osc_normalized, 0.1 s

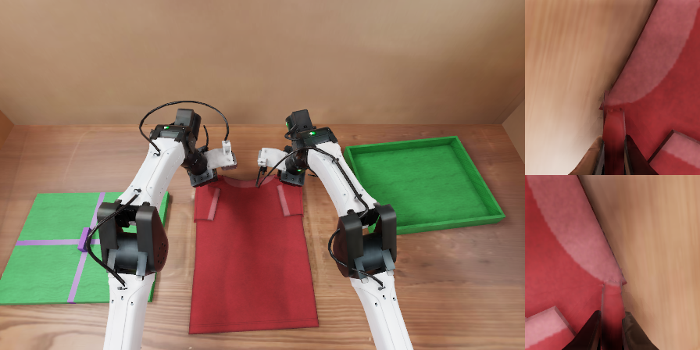R 563 -56 20, 24 30 -93, 97 -16 20, 11. L 557 142 25, 19 -31 -93, -96 -26 -11, 11. Camera 62 5 783, 55 0 -83, -1 -100 0

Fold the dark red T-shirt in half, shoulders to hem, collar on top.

[0.006, -0.003, 0.037, 0.026, -0.037, -0.002, 1.00, -0.011, 0.001, 0.033, -0.014, -0.058, -0.003, 1.00]
